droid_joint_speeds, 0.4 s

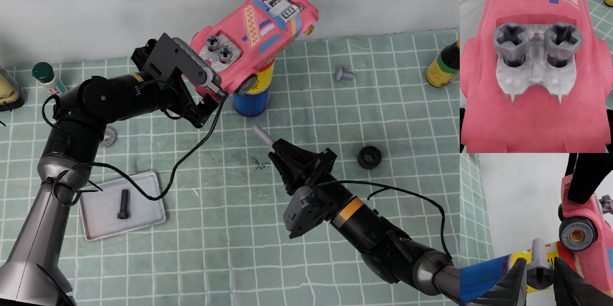R joints 33 90 -27 -4 -55 -69, 337 -53 199, 80 59 -11, 28 -21 93, 18. L joints -14 107 -92 -45 45 62, 456 62 246, 46 -61 -65, -80 -60 -1, 93. Camera 91 49 953, 32 -3 -95, -10 -100 0

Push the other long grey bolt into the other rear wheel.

[-0.19, -0.03, -0.02, -0.20, -0.06, -1.01, 0.96, 0.01, 0.01, -0.02, 0.00, 0.01, 0.00, 0.17]
